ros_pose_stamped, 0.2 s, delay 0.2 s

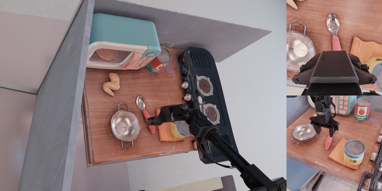R 297 44 61, 17 4 -98, 15 -99 -2, 44. Camera 136 502 742, 29 -51 -81, -14 -86 49
pose: {position: {x: 0.2970, y: 0.0439, z: 0.0608}, orientation: {x: -0.993, y: -0.076, z: -0.087, w: 0.016}}
gripper: {position: 0.0436}

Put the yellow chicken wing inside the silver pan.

pose: {position: {x: 0.3841, y: 0.1148, z: 0.0734}, orientation: {x: -0.989, y: 0.138, z: -0.049, w: 0.008}}
gripper: {position: 0.0442}
